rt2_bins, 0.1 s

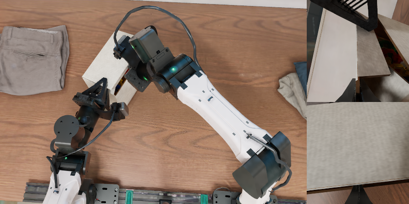R 357 122 227, 34 51 -79, 83 -55 0, 0. L 309 196 231, 96 -28 -8, -16 -27 -95, 3. Camera 48 39 921, 29 2 -96, 6 -100 0

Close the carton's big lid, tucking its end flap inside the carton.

0 128 128 128 128 128 128 255 128 128 128 128 128 128 255
